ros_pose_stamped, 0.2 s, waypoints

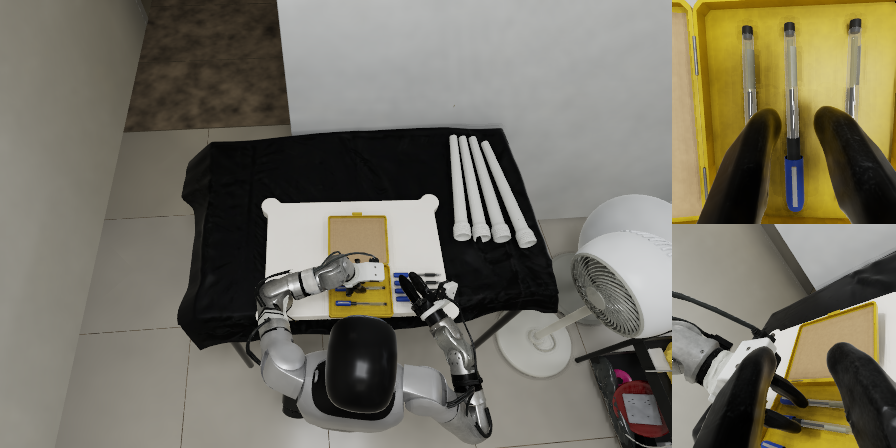R 267 -123 205, 81 58 -1, 47 -67 -58, 28. L 281 -19 86, 10 -41 -91, -99 -12 -5, 18. Camera -119 39 1155, 48 3 -88, 10 -100 2
right_pose: {position: {x: 0.2675, y: -0.1229, z: 0.2046}, orientation: {x: -0.710, y: 0.000, z: -0.573, w: 0.409}}
right_gripper: {position: 0.0285}
left_pose: {position: {x: 0.2807, y: -0.0187, z: 0.0863}, orientation: {x: 0.726, y: -0.653, z: 0.176, w: 0.124}}
left_gripper: {position: 0.0181}

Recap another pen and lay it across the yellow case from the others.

right_pose: {position: {x: 0.2671, y: -0.1226, z: 0.2048}, orientation: {x: -0.710, y: 0.000, z: -0.573, w: 0.410}}
right_gripper: {position: 0.0287}
left_pose: {position: {x: 0.2804, y: -0.0191, z: 0.0865}, orientation: {x: 0.726, y: -0.653, z: 0.177, w: 0.124}}
left_gripper: {position: 0.0178}
